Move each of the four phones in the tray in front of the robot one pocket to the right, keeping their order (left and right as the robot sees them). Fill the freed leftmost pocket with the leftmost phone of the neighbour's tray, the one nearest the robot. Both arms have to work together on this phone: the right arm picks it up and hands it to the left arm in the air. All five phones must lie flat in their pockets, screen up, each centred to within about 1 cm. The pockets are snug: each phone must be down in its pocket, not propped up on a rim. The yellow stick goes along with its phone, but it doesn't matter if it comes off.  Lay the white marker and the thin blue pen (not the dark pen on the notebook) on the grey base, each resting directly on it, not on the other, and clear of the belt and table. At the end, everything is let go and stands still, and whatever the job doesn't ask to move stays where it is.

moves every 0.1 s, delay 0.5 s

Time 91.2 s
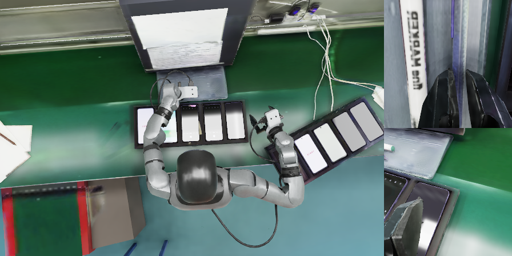C581 R568779312464552578591499542079e588750231 L489811335521597514509512401011e466756285

L506498499
L506499499
L506496499
L505494499
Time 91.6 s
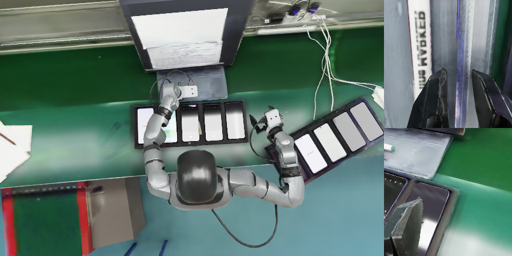C581 R568779312464552578591499542079e588750231 L489810336521597515510514401020e466756285

L504487498
L501481498
L493474495501499500540
L489470492501498499540
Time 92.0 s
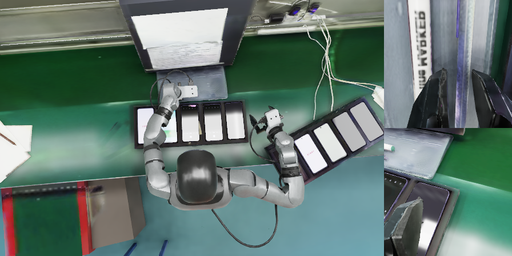C581 R568779312464552578591499542079e588750231 L489810336521597516510514401020e466756285

L481469485499495497540
L477470480498492495528
L472471476498490493516
L470470475498489493505
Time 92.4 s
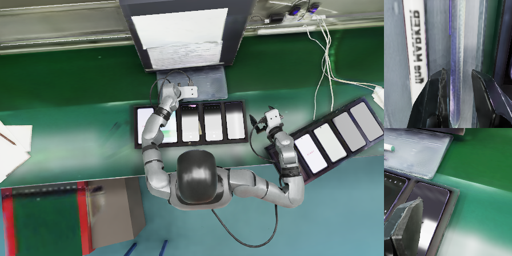C581 R568779312464552578591499542079e588750231 L487807334521597514510512401032e461755284

L468470474497488493500
L467469474497488493500
L469472477498489493500
L473475480499491493500
